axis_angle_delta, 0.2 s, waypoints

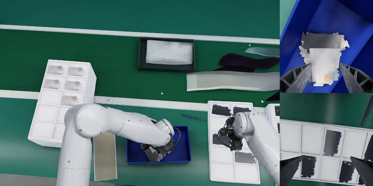R 320 -401 143, 0 0 -100, 100 5 0, 82. L 295 -70 88, -1 1 -100, 83 55 0, 50. Camera 74 -14 1277, 37 2 -93, 3 -100 -1

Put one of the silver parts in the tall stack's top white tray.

right position: 0.0 0.0 0.0; rotation: 0.72 -0.46 -0.52 0.1
left position: 2.1 4.4 4.4; rotation: 0.03 -0.04 1.00 12.3; gripper: 4.0
